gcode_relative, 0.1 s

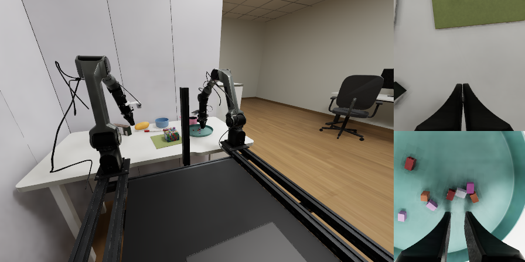R 352 -270 29, -4 -1 -100, 65 -76 -2, 16. L 314 219 135, -1 -26 -97, -100 -5 2, 0. Camera -613 165 442, 85 -34 -39, -37 -93 0

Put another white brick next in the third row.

T1 G91 G1 X0.3 Y0.1 Z0.2 A0.0 B0.0 C0.0 S16.2
